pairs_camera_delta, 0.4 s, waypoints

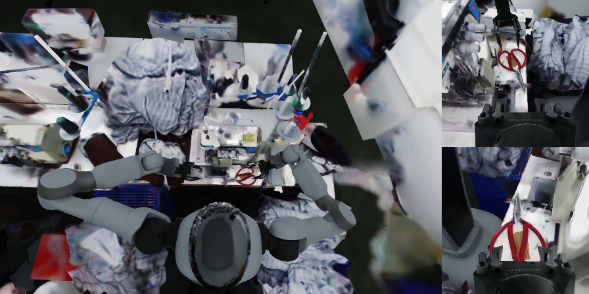R 173 156 1328, -65 40 64, -25 -91 32, 62. L -105 142 1200, 68 25 69, -1 94 -33, 51. Camera 1348, 1 -33 -94

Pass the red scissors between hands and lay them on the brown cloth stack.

R: position x=-37 y=+24 z=+34 rotation rx=+0.0 ry=+0.0 rz=-0.2 grip=-1 | L: position x=+0 y=+0 z=+0 rotation rx=+0.1 ry=+0.0 rz=+0.0 grip=-1
